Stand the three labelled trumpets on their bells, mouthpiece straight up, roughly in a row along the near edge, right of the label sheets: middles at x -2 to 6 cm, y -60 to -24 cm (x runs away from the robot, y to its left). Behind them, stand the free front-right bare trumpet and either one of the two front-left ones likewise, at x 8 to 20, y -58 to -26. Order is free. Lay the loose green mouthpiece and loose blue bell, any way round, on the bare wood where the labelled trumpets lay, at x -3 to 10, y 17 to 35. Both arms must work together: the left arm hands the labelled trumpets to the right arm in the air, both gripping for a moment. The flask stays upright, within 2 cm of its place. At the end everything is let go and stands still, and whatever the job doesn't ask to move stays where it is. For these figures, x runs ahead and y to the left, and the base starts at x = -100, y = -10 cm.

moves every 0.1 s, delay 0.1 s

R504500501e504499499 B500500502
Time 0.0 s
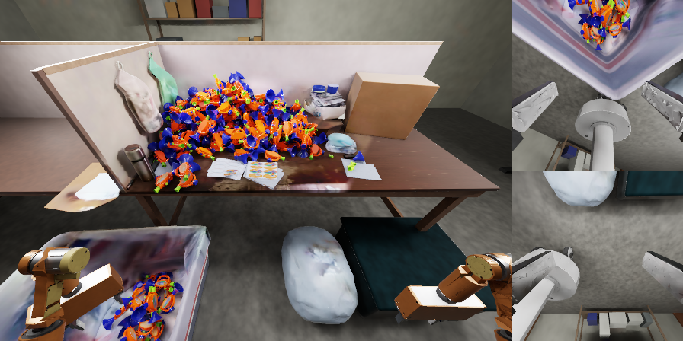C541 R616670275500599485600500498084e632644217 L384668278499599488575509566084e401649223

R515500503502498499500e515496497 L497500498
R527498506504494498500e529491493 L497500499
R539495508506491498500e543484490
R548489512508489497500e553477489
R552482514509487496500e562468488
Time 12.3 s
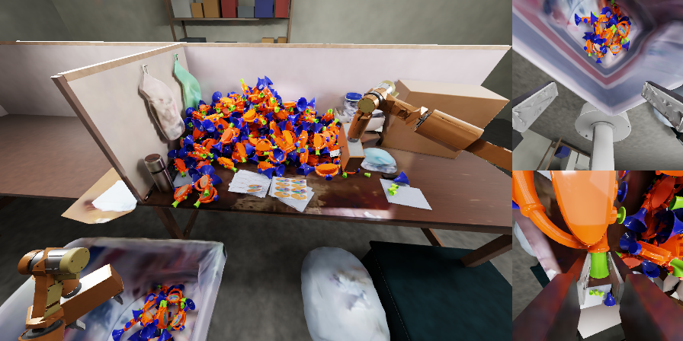C541 R591610386517595527506472596015e641551311 L385669281499599488576509565084e401650226

R536467493500487493490
R532471493499488494490
R528475494499489495490
R515487497500494497490
R504496500
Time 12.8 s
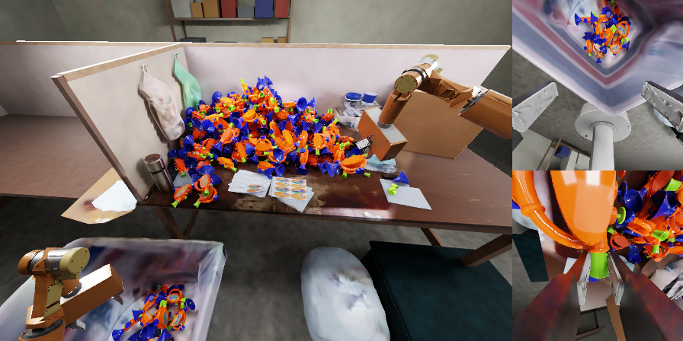C541 R607596383521593530484473595015e652543306 L385669281499599488576509565084e401650226

hold
hold
hold
R502502501500500499490e500500500
R507507503502499494490e499501500
R514513507505497488490e499503501
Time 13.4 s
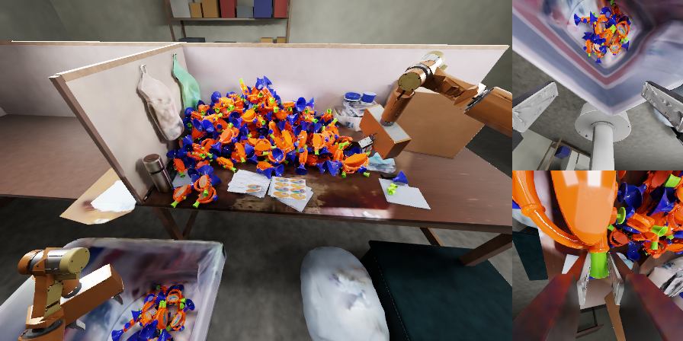C541 R608597384524592531482472594014e652543306 L385669281499599488576509565084e401650226

R520517510508495482490e499503501
R523518512509493478490e498503501
R522516514510490476490e497504501
R518512515511487475490e498504501
R514508515512484473490e498504501
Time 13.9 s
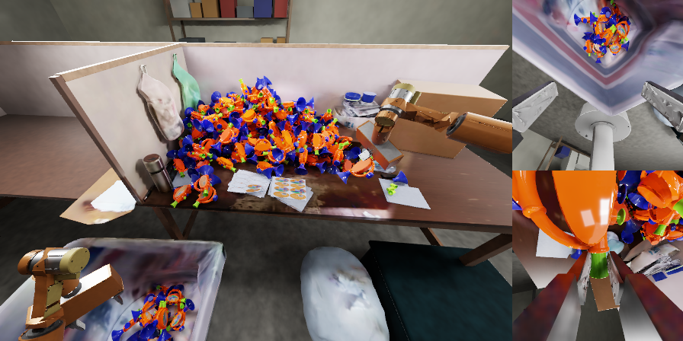C541 R619605391551569552456469584014e651544306 L385669281499599488576509565084e401650226

R505505513512482474490e497504501
R497503511511481475490e497503502
R489503508510479477490e497503502
R483503505509480480490e498502501
R480503501508481483490e497502502
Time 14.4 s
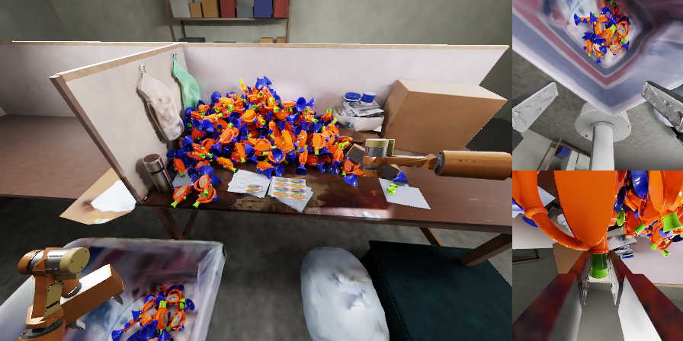C541 R617607397549531581418484555014e650546307 L385669281499599488576509565084e401650226

R481503499505484487490e499501501
R484503498504488490490e499501501
R490502498502493494490e499501501
R496501499500497498490e500500500
hold
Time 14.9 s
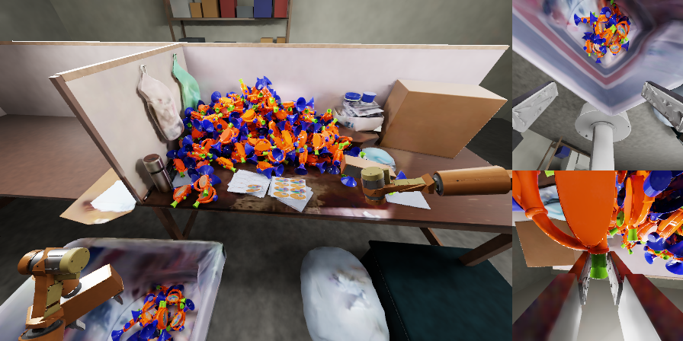C541 R609609396536519591408494538013e649547308 L385669281499599488576509565084e401650226

hold
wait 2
L501499503501500501500e499500502
L503496515504501502500e497499507
L506492531507503504500e495498515
L509487546510504507500e492497523
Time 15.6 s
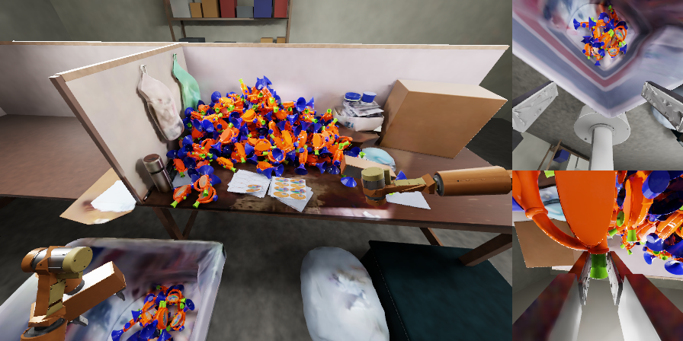C541 R610609396536519591408494538013e649547307 L387668287495600493577508564084e400649230

L514482557514504509500e490496529
L520477565517505509500e489494533
L525472570519506510500e487491538
L531467573521507510500e486489541
L537463571522508511500e486486543
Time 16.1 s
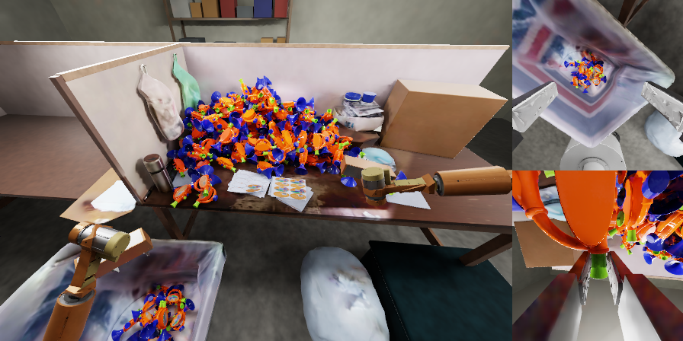C541 R610609396536519591408494538013e649547307 L399655322479594527582502558084e394645247

L543462568523509511500e486483543
L547463562523510510500e485481542
L549466556523510509500e486479541
L549471548521510508500e486478538
L547477541520511508500e487477536
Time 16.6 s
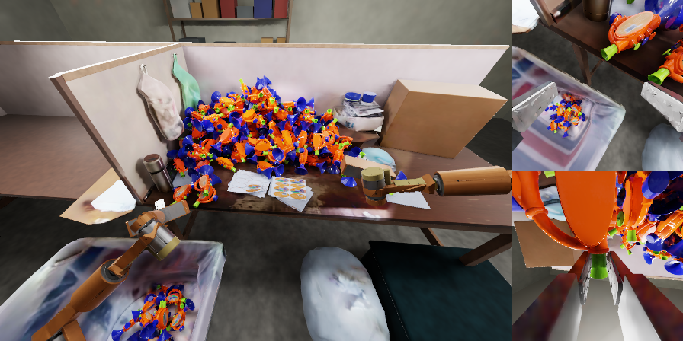C541 R610609396536519591408494538013e649547307 L425637353473570566591495542084e387635268

L545483535519511508500e486476533
L540490529516511507500e488477530
L534495524513510507500e489478526
L526500518511509506500e490480522
L521504514509508505500e491483517
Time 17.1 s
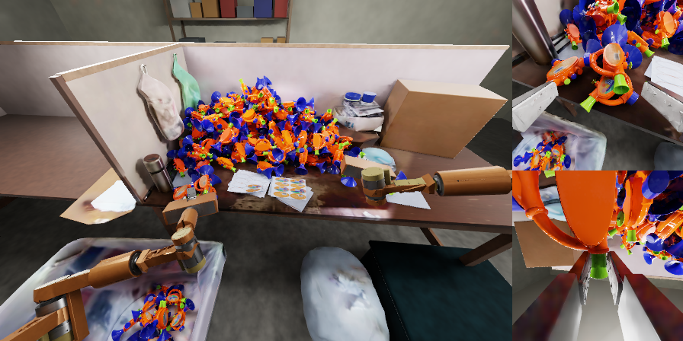C541 R610609396536519591408494538013e649547307 L446632367482545587597496522084e381624283

L514506512506506504500e493486513
L510505509504505503500e495490510
L504503504503503502500e497494505
L501501502e499498502
hold
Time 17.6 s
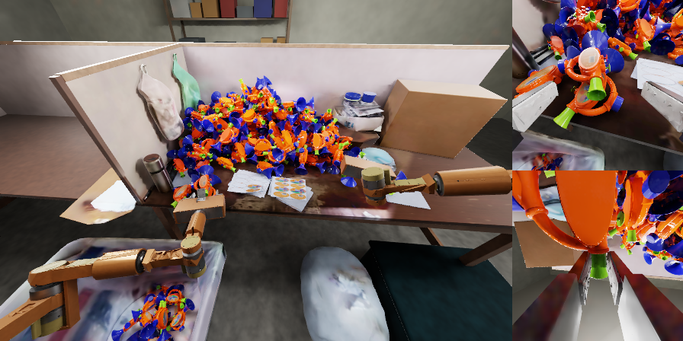C541 R610609396536519591408494538013e649547307 L450635371486538592599500515084e378619288

hold
hold
hold
R499506499 L499502502500499500475
R499512498501500499490 L498504504500498500475
R499513498 L498503505500498500492
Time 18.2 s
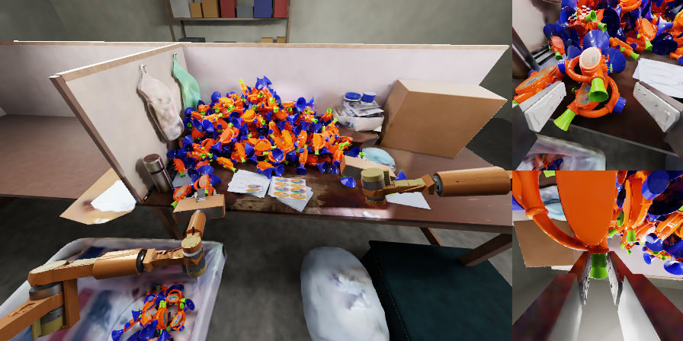C541 R609611395536519591407495537013e649548308 L449635372485537592599500516061e378619288

R499511499 L497504506499498500482
R499510499 L497505508499499500483
R500508499 L498504509500499500489
R500506500 L498504510500499500493
R500503500501500500530 L499503506500500500460
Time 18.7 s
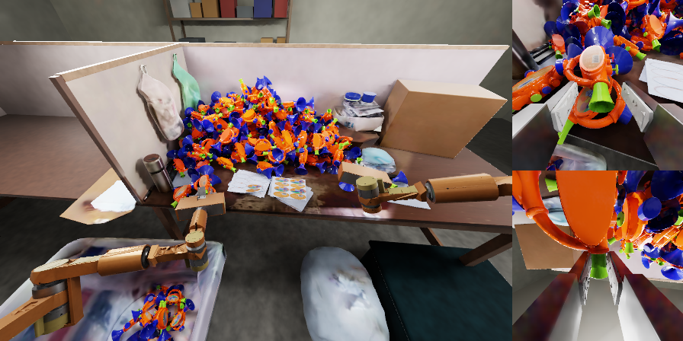C541 R609615395536518591407495537013e647551308 L448637376483538591598501519041e379619288

R500501500501500500530 L500501501500500499460
R500500500500500500516 L500500500500500499479
L500500500500500500481
L500500500500500500481
L500500500500500500481
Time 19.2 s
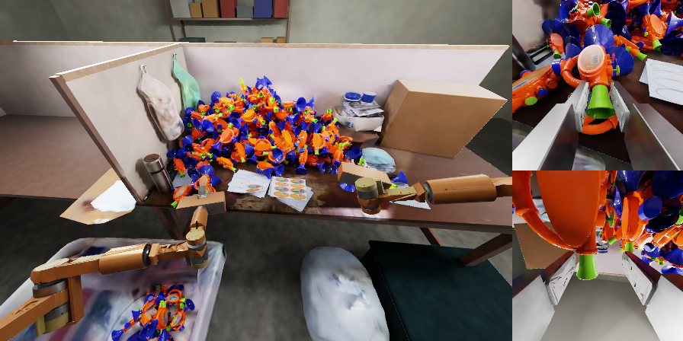C541 R609615395536517592407495537042e647551308 L448637377483538591598500518020e379618289

R497490492 L500493499
R494481484 L500486498
R492478484498497504500 L500483499
R492477487495495508500 L499484499
R495481493493493511500 L500482498500499500490
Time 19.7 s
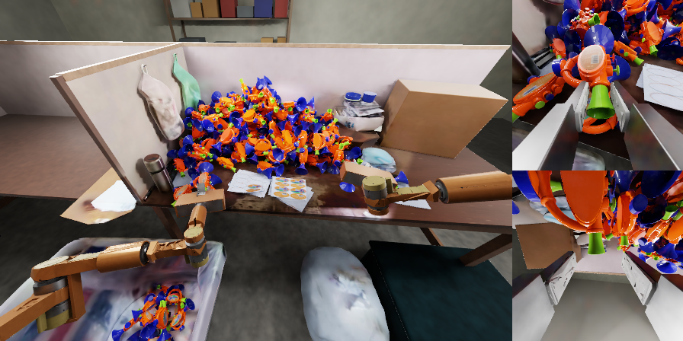C542 R606609388532524592406492534042e652546305 L448631376483538591598499518020e380617290

R496486499492492514500 L502481498500498500490
R498488501492492514500 L503481498500498500490
R498488501492492514500 L503481498500497500490
R498491500492492514500 L505486500499495500490
R497493500492492513500 L508492502498493499490
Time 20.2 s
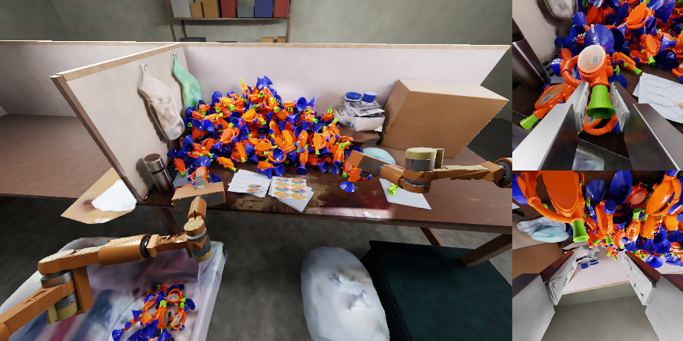C542 R603603388508543590407471522042e668537294 L449622375478539590597500524020e386615293

R498493500492493513500 L509494502498493499490
R497493500492493514500 L509494501499493500490
R498493501493492513510 L507494501499493500490
R498494501493493513510 L507495501499494499490
R498495500494494511509 L507495501499495499490
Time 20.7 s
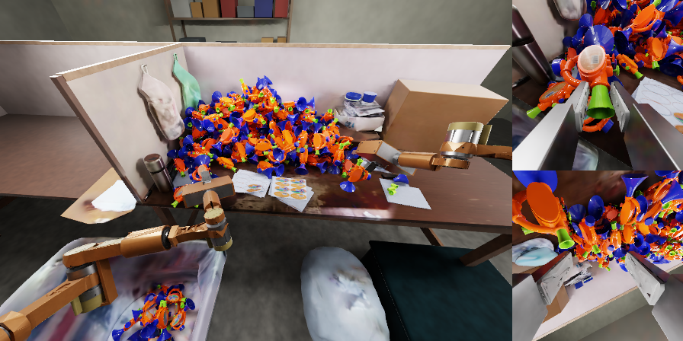C542 R601600388483555582413452514052e679533284 L453620376467541585593500537020e398613296

R498495500495495509507 L506495501499495500490
R499497500497497505500 L504497501499497500490
L502499501
hold
hold
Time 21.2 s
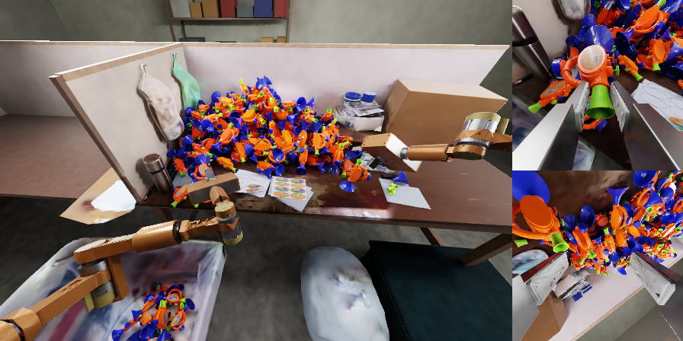C542 R600599388474557578417445512059e682532280 L455619376463543583591500541020e402611297

hold
L506500500499505499490e495501499
L523498498498516495490e484503498
L541490492498529490490e470505496
L552479479500537488490e461506494
L551468466503538488490e460505493
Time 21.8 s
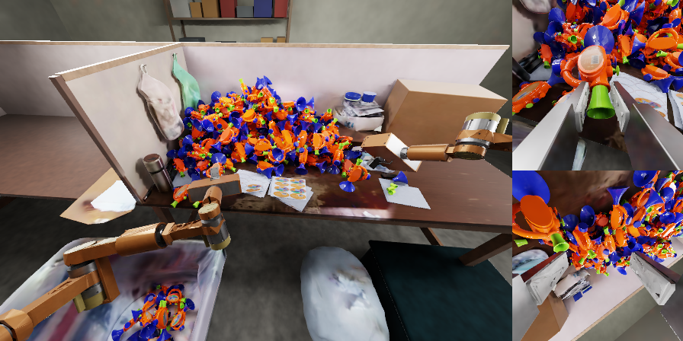C542 R600599388474557578417445512059e682532280 L471613372503546589599489503020e394612296

L541464462504532489490e465503493
L524474471503520493490e478502495
L508490488502508497490e490501497
L501499498
hold
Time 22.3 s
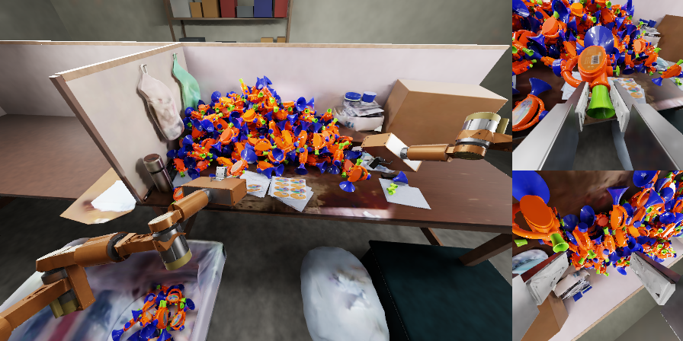C542 R600599388474557578417445512059e681532280 L483603360536540584593479470020e383614294

hold
hold
R486501502500499503500e494500507
R448502506499495510500e480501523
R400504505497489518500e460504542
R362507496493484526500e442510554
